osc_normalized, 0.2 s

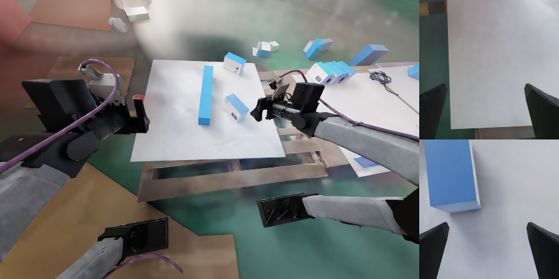R 432 -266 117, 80 25 -54, 30 -95 1, 86. L 378 261 187, 79 -11 -60, -14 -99 0, 87. Camera 113 57 557, 39 -12 -91, -14 -99 7

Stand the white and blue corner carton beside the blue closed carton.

[0.047, 0.085, -0.004, -0.006, -0.007, 0.055, -0.99, 0.000, 0.000, 0.000, 0.000, 0.000, 0.000, -1.00]
